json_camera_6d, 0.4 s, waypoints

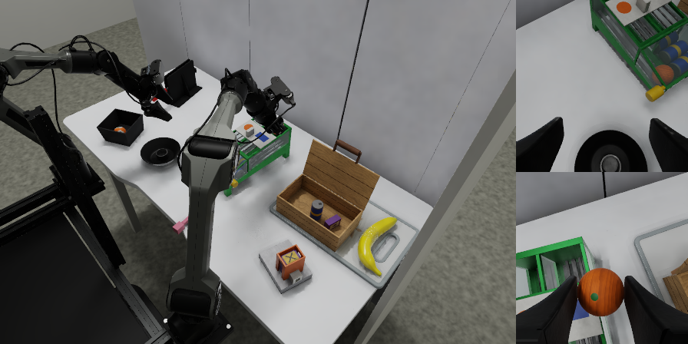R 55 -136 1019, 49 28 83, 48 71 -52, 41. L -271 -192 1069, 63 47 62, 14 72 -68, 79. Camera 836, 0 -69 -73
{"right": {"position": [0.055, -0.136, 1.019], "rotation": [0.731, -0.650, -0.207, 0.479, 0.706, -0.522], "gripper": 0.041}, "left": {"position": [-0.271, -0.192, 1.069], "rotation": [0.763, -0.519, -0.386, 0.140, 0.715, -0.685], "gripper": 0.079}}

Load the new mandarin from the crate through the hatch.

{"right": {"position": [0.026, -0.191, 1.081], "rotation": [0.542, -0.809, -0.228, 0.636, 0.573, -0.517], "gripper": 0.036}, "left": {"position": [-0.271, -0.192, 1.069], "rotation": [0.763, -0.519, -0.386, 0.140, 0.715, -0.685], "gripper": 0.080}}
